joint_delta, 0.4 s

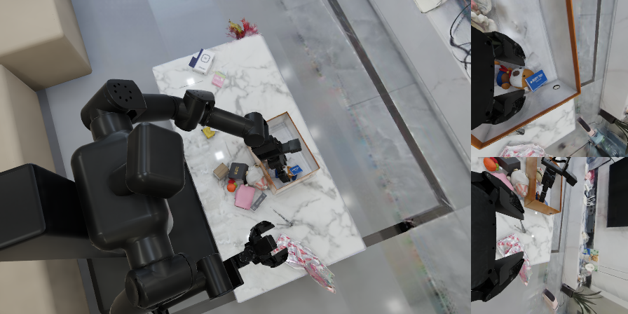R joints 33 -8 -3 -138 -5 48 5, 366 -238 202, 79 9 -61, 13 -99 2, 82. L joints -44 9 -60 -45 66 35 7, 524 8 29, 37 -37 -85, -30 -92 27, 63. Camera 179 -232 1457, 11 26 -96, 93 -36 0

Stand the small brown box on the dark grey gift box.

L498498501502502506503501
